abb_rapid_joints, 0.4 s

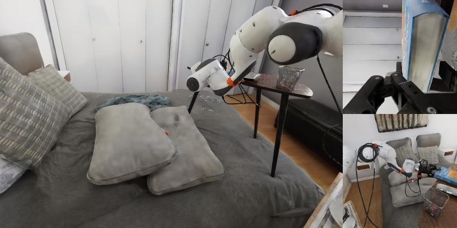R joints 13 53 -23 -80 -94 122 47, 808 -250 -12, 42 -91 -2, 0 2 -100, 56. Camera 81 647 245, 70 -56 -44, -60 -80 6
MoveAbsJ [13.0,53.2,-23.0,-80.0,-94.0,121.9,47.1], vmax, fine, tool0;
g_MoveTo 56.4;

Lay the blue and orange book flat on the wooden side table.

MoveAbsJ [15.4,52.6,-21.9,-80.7,-92.4,119.2,45.8], vmax, fine, tool0;
g_MoveTo 51.9;
